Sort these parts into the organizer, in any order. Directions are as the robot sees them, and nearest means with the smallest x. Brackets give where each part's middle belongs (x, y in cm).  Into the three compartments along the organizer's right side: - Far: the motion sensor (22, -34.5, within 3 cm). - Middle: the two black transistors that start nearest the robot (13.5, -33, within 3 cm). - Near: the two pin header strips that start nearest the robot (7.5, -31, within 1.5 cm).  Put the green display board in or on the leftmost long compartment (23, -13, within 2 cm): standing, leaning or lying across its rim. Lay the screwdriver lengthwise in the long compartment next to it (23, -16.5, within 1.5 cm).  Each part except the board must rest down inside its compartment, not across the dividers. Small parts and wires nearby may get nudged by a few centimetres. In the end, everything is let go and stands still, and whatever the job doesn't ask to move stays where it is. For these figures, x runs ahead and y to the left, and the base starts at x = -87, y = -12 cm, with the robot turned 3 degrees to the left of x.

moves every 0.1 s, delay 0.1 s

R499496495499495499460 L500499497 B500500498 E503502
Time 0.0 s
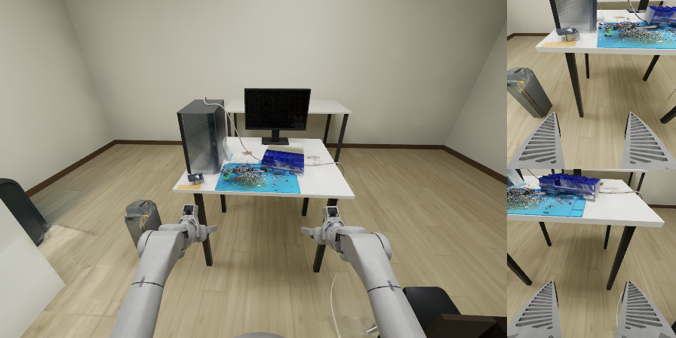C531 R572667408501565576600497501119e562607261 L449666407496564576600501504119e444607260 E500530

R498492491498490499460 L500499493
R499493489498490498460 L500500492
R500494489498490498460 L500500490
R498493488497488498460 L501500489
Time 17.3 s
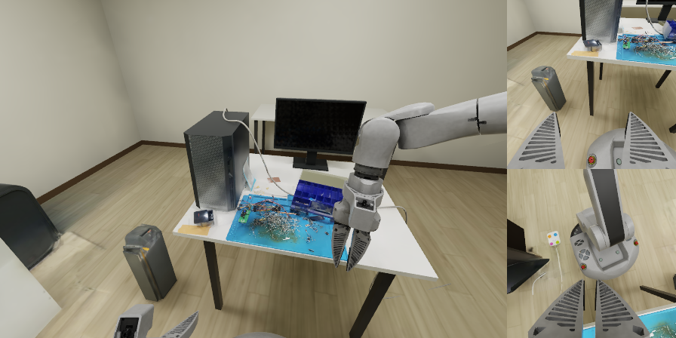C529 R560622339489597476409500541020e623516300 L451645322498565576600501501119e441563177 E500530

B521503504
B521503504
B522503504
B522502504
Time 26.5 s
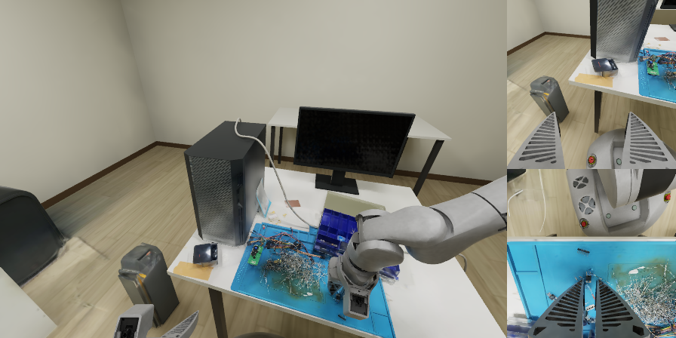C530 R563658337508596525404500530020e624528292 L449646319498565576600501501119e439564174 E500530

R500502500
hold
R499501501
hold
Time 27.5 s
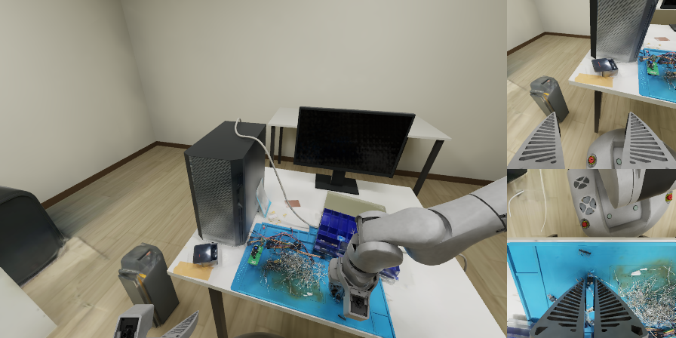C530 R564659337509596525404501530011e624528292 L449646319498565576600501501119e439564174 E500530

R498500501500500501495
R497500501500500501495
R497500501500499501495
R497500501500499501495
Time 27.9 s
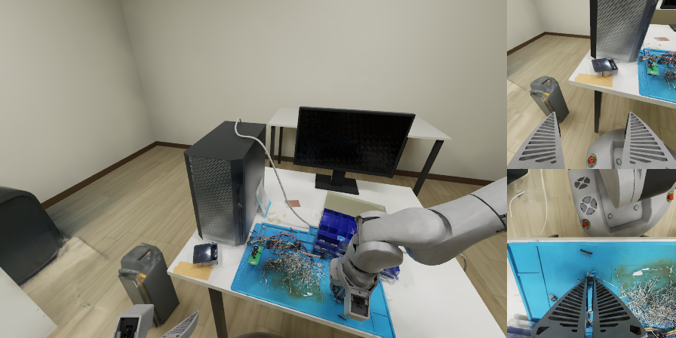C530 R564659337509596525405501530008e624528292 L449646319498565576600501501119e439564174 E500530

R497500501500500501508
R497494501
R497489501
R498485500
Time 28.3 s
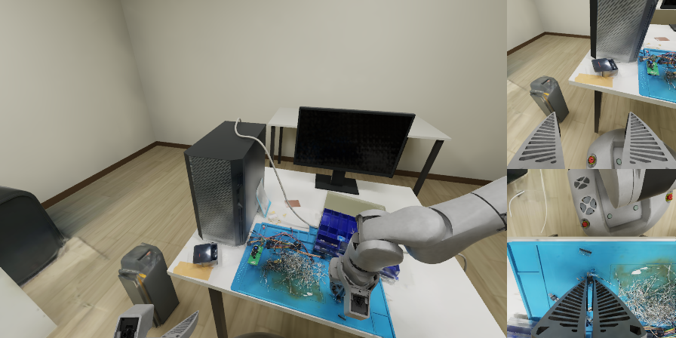C530 R563657338508596525404500530008e625527291 L449646319498565576600501501119e439564174 E500530

R500485499
R500485499
R500490499
R500496499
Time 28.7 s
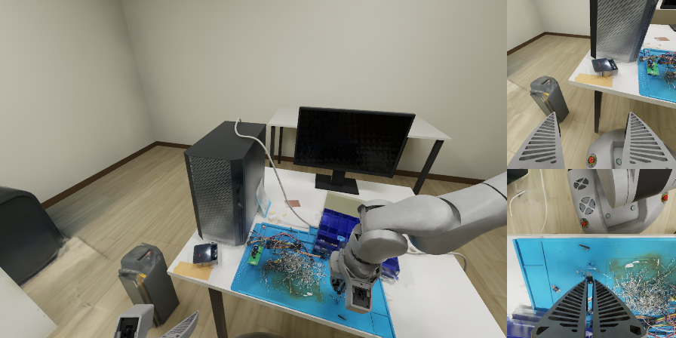C530 R563652338508596526404500530008e626525290 L449646319498565576600501501119e439564174 E500530

R501500497
R501500497
R501500498
hold
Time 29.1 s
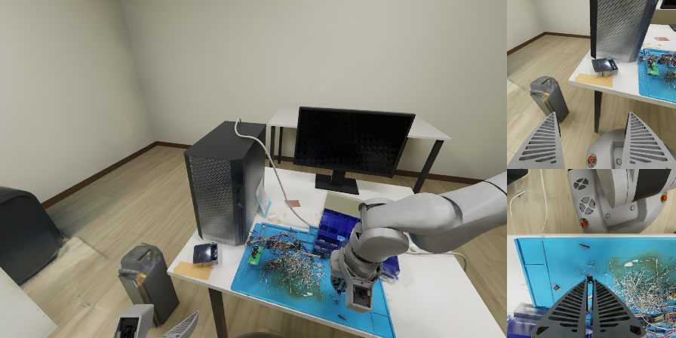C530 R563652338508596525404500530008e626525289 L449646319498565576600501501119e439564174 E500530

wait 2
R506501499
R512502498
R511500502
R509499504
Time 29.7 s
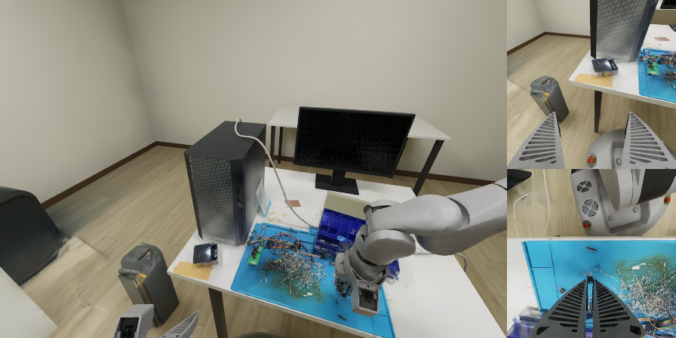C530 R567653336508597524405501530008e628525285 L449646319498565576600501501119e439564174 E500530

R510500504
R510500503e508508481
R509500504e507510481
R509501501
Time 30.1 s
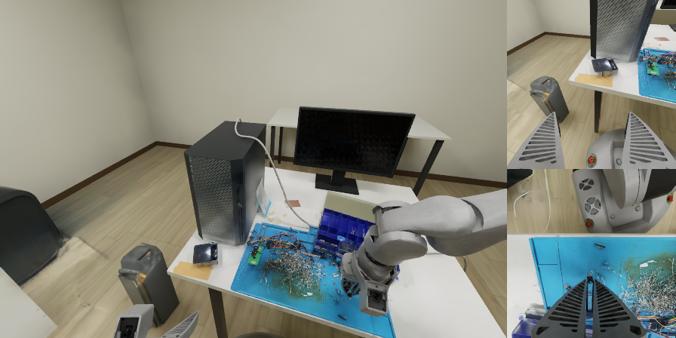C530 R571653336508597525404500529008e630526281 L449646319498565576600501501119e439564174 E500530

R505501501
R504501503
R506502503
R505503502
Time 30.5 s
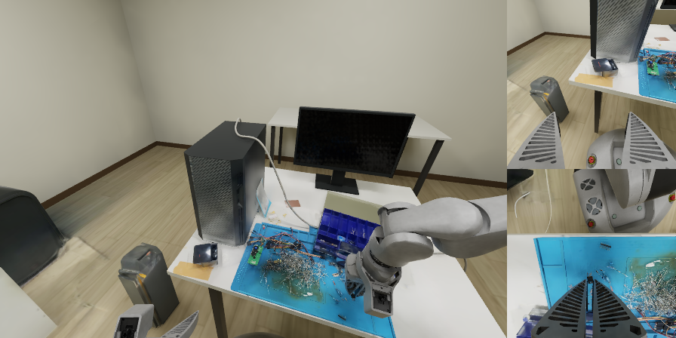C530 R573654336508597524405500530008e631527278 L449646319498565576600501501119e439564174 E500530

R504503503
R504503503
R504502503e502506492
R503501502e502506492
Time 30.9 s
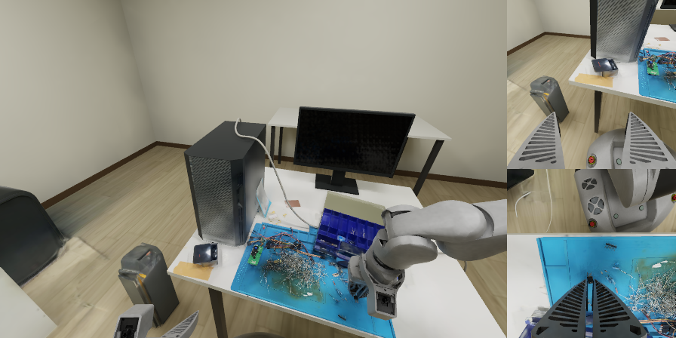C530 R575655336508597524405500530008e631528276 L449646319498565576600501501119e439564174 E500530

R502504500
R502505501
R501505502
R500504504
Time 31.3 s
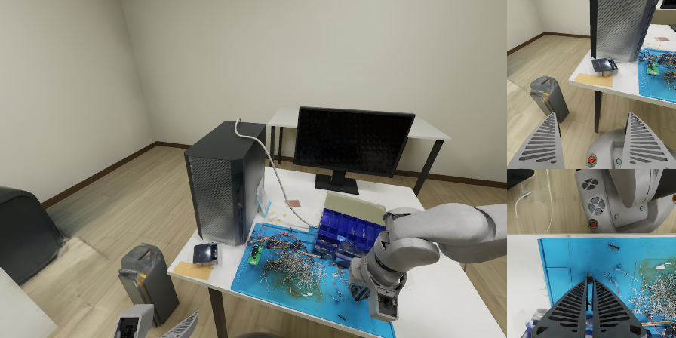C530 R576657335508597524405500530008e632529275 L449646319498565576600501501119e439564174 E500530

R500503505
R500503505
R499504505
R499502504
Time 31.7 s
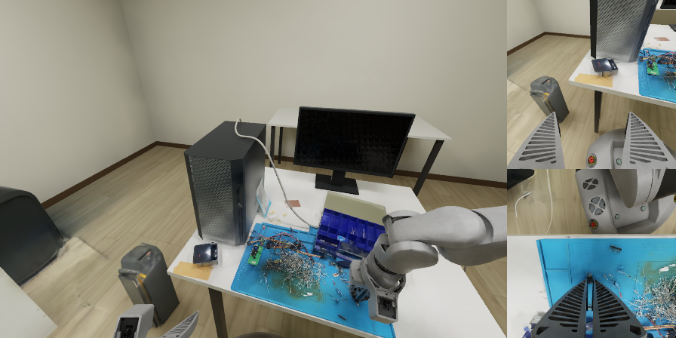C530 R576658335508597524405500530008e632530275 L449646319498565576600501501119e439564174 E500530

R499501504
R499501504
R499501504501499500514
R499500505502499500512
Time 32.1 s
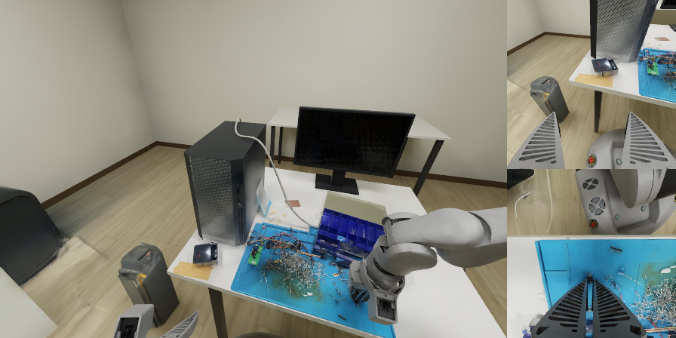C530 R576659335508597524405501530011e631530276 L449646319498565576600501501119e439564174 E500530

R499499505502500500506e501504497
R499500503
hold
R500499502
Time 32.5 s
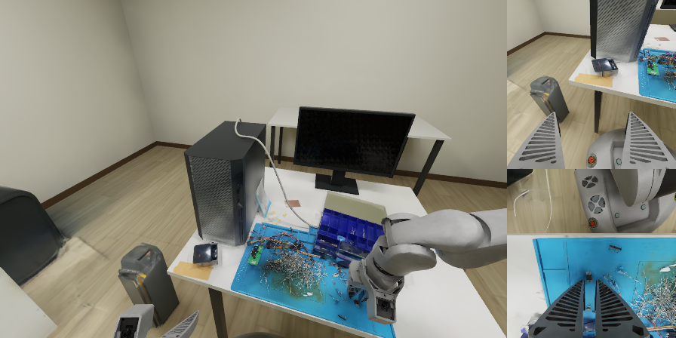C530 R576659335508597525404500530019e631531275 L449646319498565576600501501119e439564174 E500530

R500499502
hold
hold
hold
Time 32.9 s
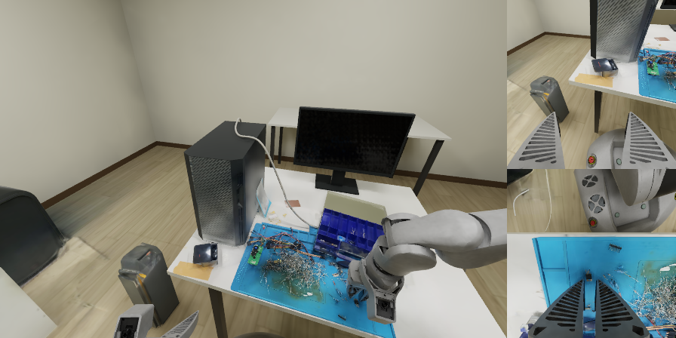C530 R576659336508596525404500529019e631531275 L449646319498565576600501501119e439564174 E500530

hold
R500500498500496500500
R500500495500493500500
R499500493499493501500
R498499495499493501500
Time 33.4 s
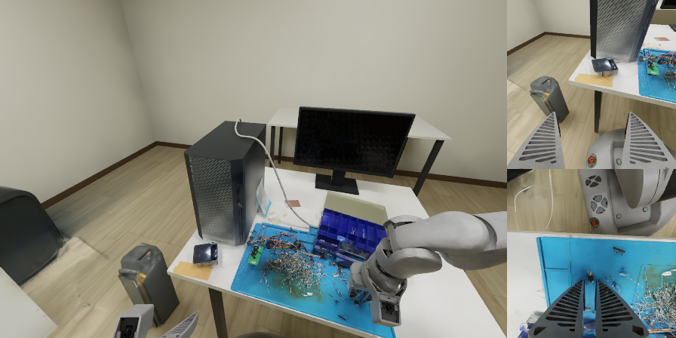C530 R576659335507596526403500524019e632531273 L449646319498565576600501501119e439564174 E500530

R499499497500494500500
R499500498500496500500
R498501498
R499501498e501505495
